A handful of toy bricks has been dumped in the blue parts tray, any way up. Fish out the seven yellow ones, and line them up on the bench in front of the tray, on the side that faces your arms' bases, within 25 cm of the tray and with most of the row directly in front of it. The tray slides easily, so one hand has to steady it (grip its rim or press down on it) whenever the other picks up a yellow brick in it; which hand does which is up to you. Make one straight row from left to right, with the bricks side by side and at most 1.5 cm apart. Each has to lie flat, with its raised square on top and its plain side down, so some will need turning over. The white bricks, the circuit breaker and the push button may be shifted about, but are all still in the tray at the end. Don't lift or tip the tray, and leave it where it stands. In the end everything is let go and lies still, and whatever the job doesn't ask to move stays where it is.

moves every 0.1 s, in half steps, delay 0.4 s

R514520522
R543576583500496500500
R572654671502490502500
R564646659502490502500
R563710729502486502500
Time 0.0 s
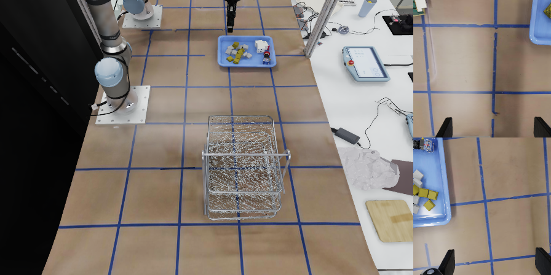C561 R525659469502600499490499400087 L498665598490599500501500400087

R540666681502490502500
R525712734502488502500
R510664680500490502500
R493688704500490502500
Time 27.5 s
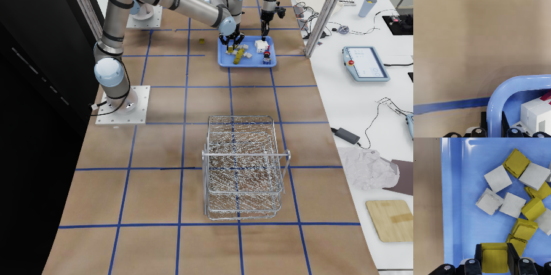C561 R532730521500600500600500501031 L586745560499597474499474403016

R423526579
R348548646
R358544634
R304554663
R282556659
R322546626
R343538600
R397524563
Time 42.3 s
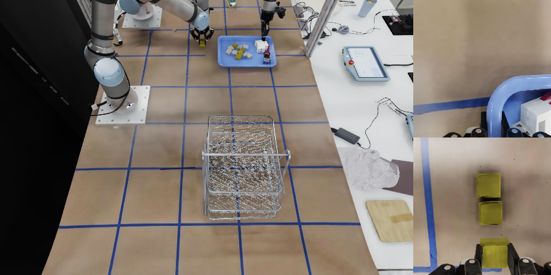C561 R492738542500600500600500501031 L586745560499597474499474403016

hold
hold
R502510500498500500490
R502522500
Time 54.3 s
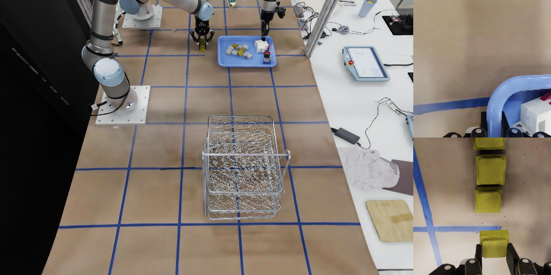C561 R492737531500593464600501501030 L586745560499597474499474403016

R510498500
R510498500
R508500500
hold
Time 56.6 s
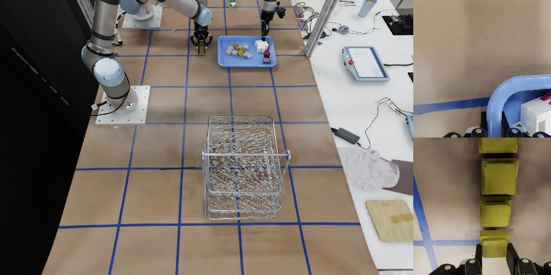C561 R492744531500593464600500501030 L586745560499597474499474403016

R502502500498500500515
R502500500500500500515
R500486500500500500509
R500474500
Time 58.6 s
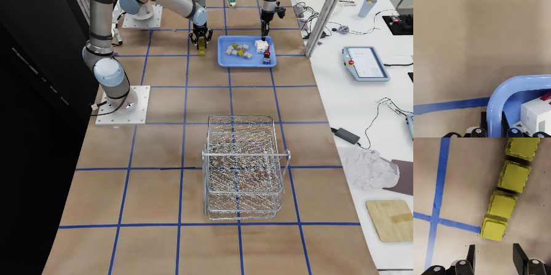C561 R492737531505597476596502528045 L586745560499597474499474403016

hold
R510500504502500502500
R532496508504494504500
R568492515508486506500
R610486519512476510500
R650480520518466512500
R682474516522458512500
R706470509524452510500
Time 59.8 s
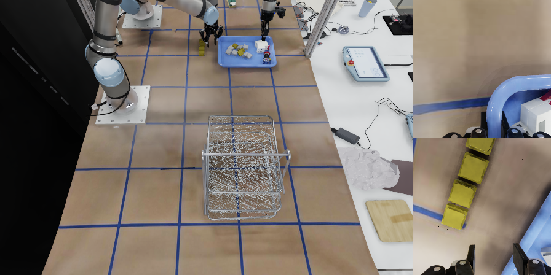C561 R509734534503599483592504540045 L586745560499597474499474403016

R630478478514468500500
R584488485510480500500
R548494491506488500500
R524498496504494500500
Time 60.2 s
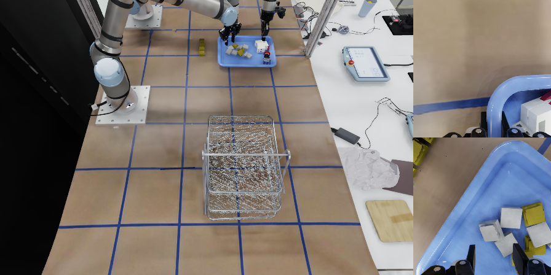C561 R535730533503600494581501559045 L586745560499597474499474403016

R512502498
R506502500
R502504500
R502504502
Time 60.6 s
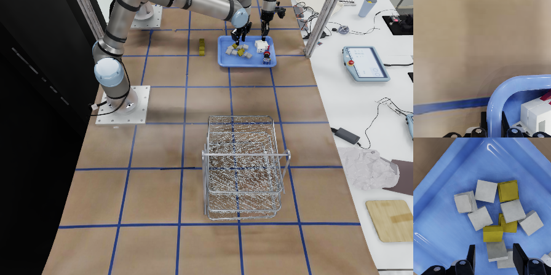C561 R547727531504600499575497566045 L586745560499597474499474403016

hold
hold
hold
hold
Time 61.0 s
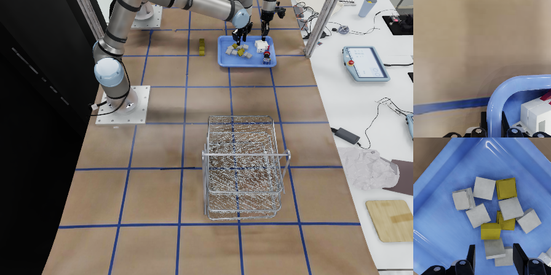C561 R548727530504600500574497567045 L586745560499597474499474403016

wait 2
R500510500
R500522500
R500534500
R498542498
R498548498
R498550498
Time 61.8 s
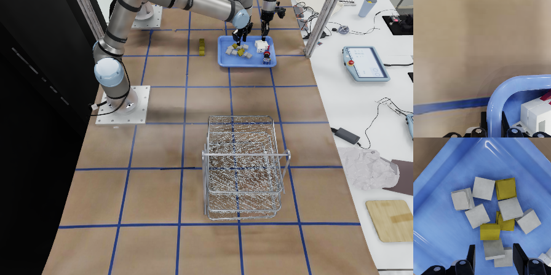C561 R548728531504600500574497567045 L586745560499597474499474403016

R500550498
R500548498
R500546498
R500542498
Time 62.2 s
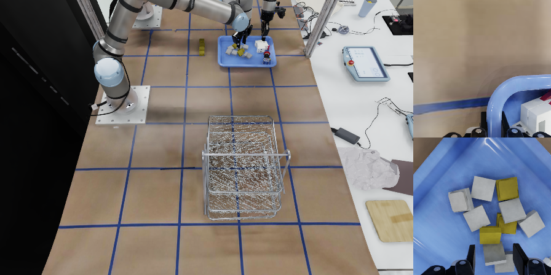C561 R548732531504600500574497567045 L586745560499597474499474403016

R500538498
R500536498
R500528498
R500522498
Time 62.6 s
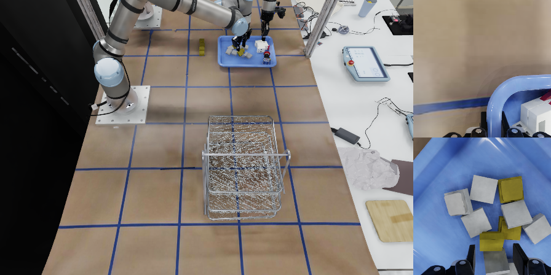C561 R549738531504600500574497567045 L586745560499597474499474403016

R500516498
R500512498
R498508498500500500472
R498506498500500500472
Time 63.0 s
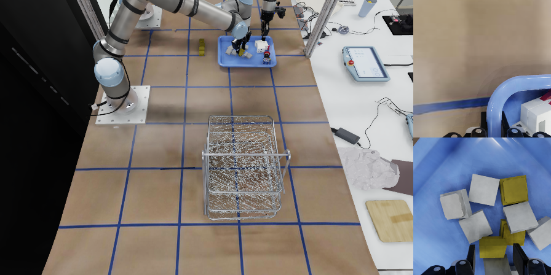C561 R549742531504600500574497567045 L586745560499597474499474403016

R498504496500500500472
R498504498
R500502498498500502485
R500502498498500502487
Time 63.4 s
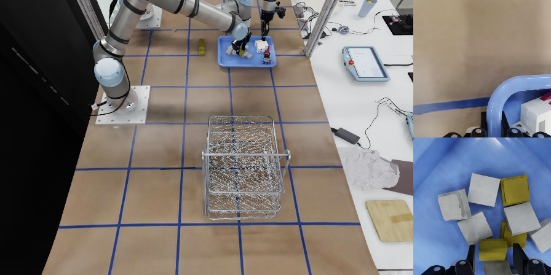C561 R549743531504600500574497567045 L586745560499597474499474403016

R500492498500500502487
R500480498500502502487
R500470498506504504490
R500460500512508506490
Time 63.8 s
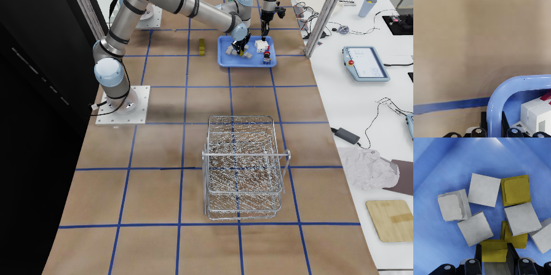C561 R549743531504600500574497567030 L586745560499597474499474403016

R502452504522516508490
R502448504530522512490
R500448504536526514490
R500448504540530517490
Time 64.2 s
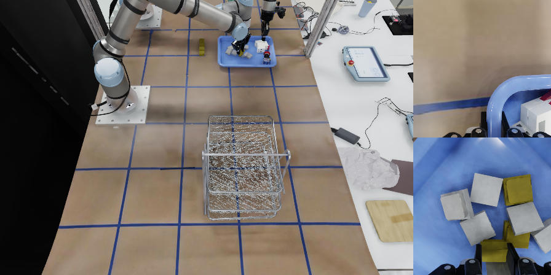C561 R548743530503600501574498567030 L586745560499597474499474403016

R500460504532522514490
R500470504524516510490
R500480502514510504490
R500486502508504502490
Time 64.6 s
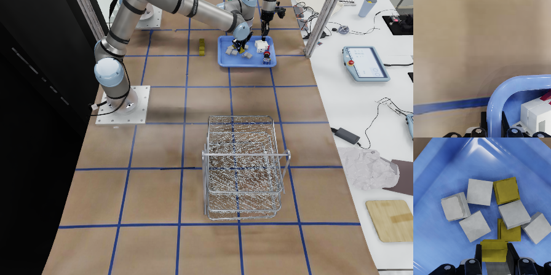C561 R548738531499599512580494560030 L586745560499597474499474403016

R500490502
R500490502
R500492500
R500494500
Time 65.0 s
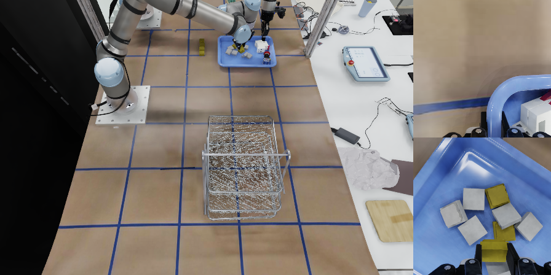C561 R548734531495597523584492553030 L586745560499597474499474403016

hold
hold
hold
hold
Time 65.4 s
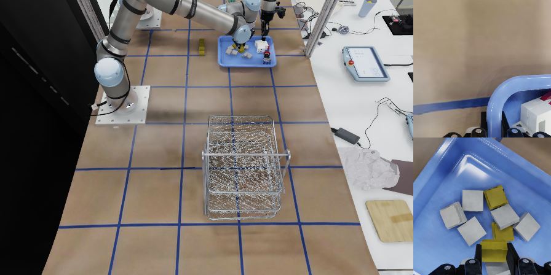C561 R548733531495597524585491552030 L586745560499597474499474403016

hold
R494500496
R472498488504504502490
R440492475508508504490
R399486461516512508490
R361482450522516510490
R325482442526518512490
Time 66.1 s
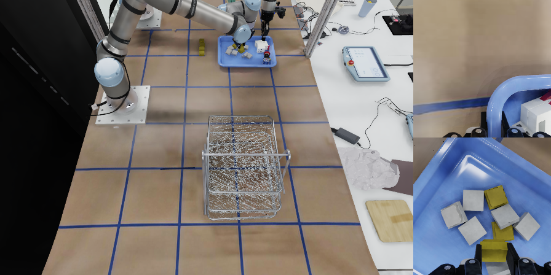C561 R548733531495597524585491552030 L586745560499597474499474403016

R299482441530520514490
R281486445530522514490
R277488451530522514490
R289492461528520512490
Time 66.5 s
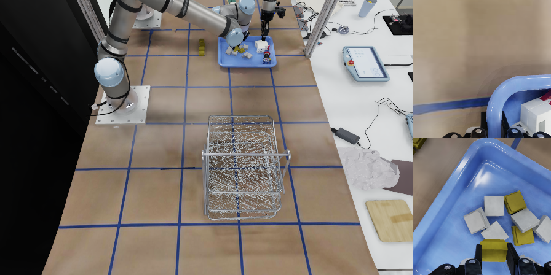C561 R538731527494595529587491548030 L586745560499597474499474403016

R316496470526518510490
R358500482520514508490
R406500489514510504490
R446500495508506502490
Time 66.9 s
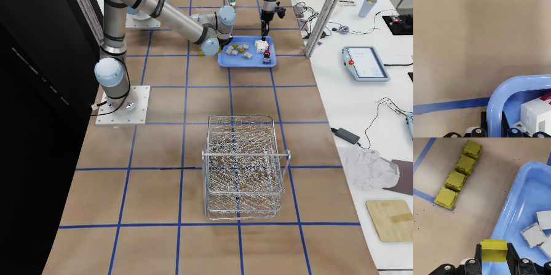C561 R513729520492591541591490540030 L586745560499597474499474403016

R472500498
R486500498
R494500500
hold
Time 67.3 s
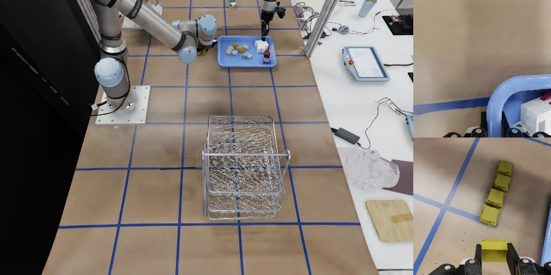C561 R494729517492586550594490533030 L586745560499597474499474403016

hold
hold
hold
hold
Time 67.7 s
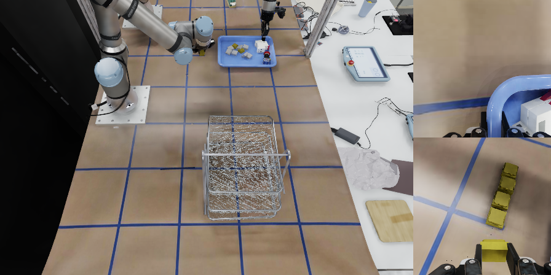C561 R492729517492586551594490532030 L586745560499597474499474403016

R500512500512508506490
R500522502524516512490
R500532502536524516490
R500540502542528519490
R500542502546532519490
R500542502548534521490
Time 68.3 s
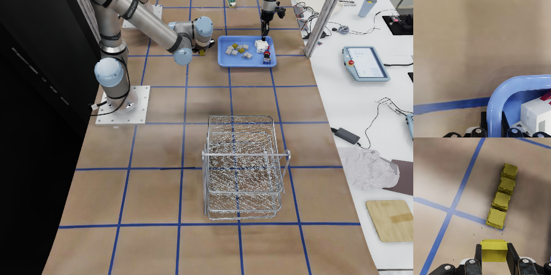C561 R492729517492585552595490531030 L586745560499597474499474403016

R500544502548532521490
R500542502546530519490
R500532502534524516490
R500532500524516510490
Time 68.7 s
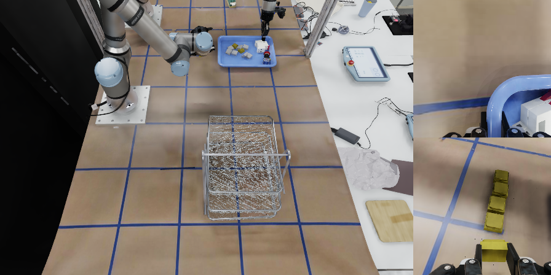C561 R492733517493575566598492519030 L586745560499597474499474403016

R500530500516512508490
R500530500510506504490
R500526500506504504490
R498520500
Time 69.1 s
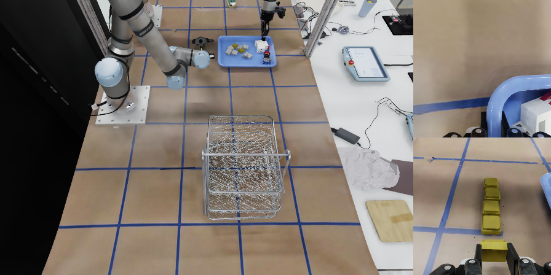C561 R492738518497561580600498505030 L586745560499597474499474403016

R498514500
R498510500
R498508500500500500520
R500506500500500500520
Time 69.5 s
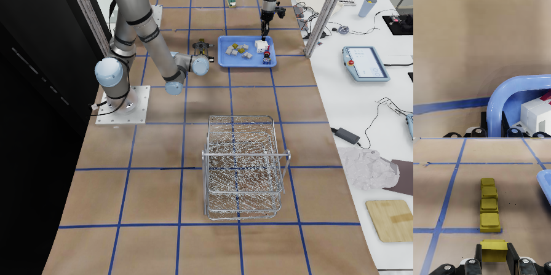C561 R492741518499556583600500502030 L586745560499597474499474403016

R500504500500500500519
R500504500500500500520
R500500502484500500512
R500496502466500500500
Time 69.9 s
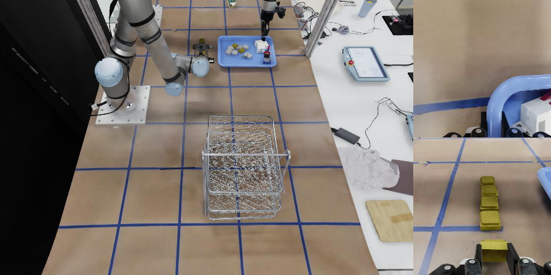C561 R492743518499556583600500501030 L586745560499597474499474403016

R500494504450500499500
R502490504440500497500
R502490504434500497500
R504492504432500497500
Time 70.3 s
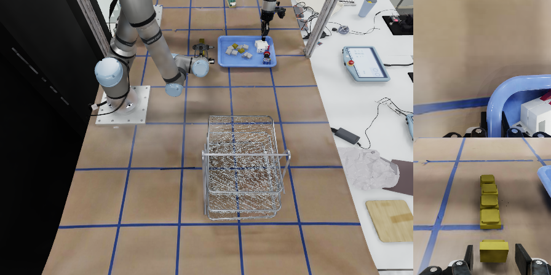C561 R492743518499557582600501501050 L586745560499597474499474403016

R504492504432500497500
R504494504430500497500
R504494504430500497500
R502494504430500497500
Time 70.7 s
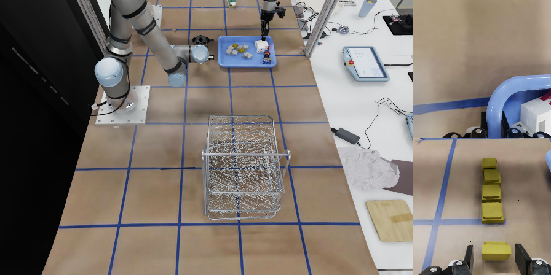C561 R491743518498575567600501501050 L586745560499597474499474403016

R502494504430500497500
R502494504430500497500
R502494504430500497500
R502494504430500497500
